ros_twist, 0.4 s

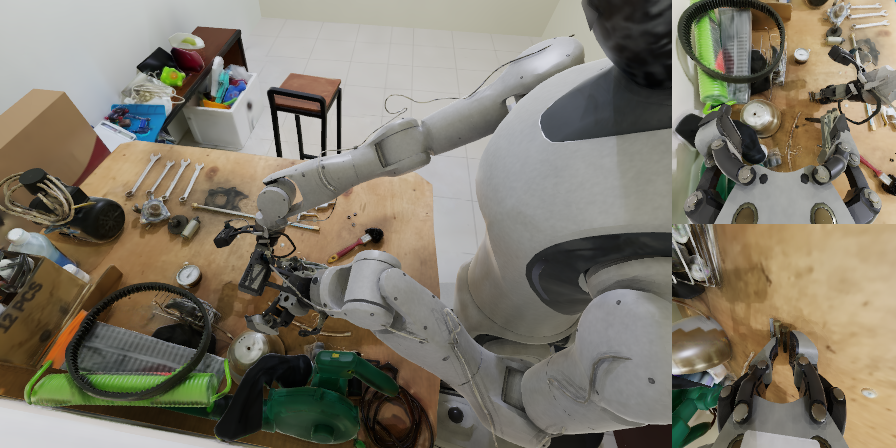R 578 1 17, 26 45 -85, 4 -89 -46, 14. L 479 137 228, 83 -8 -56, -9 -100 1, 120. Camera 304 355 812, 9 -57 -82, -99 -15 0

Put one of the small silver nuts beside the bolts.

right_twist: {linear: {x: -0.026, y: -0.103, z: 0.068}, angular: {x: -0.02, y: 0.00, z: 0.01}}
right_gripper: {position: 0.015}
left_twist: {linear: {x: 0.000, y: 0.000, z: 0.000}, angular: {x: 0.00, y: 0.00, z: 0.00}}
left_gripper: {position: 0.121}
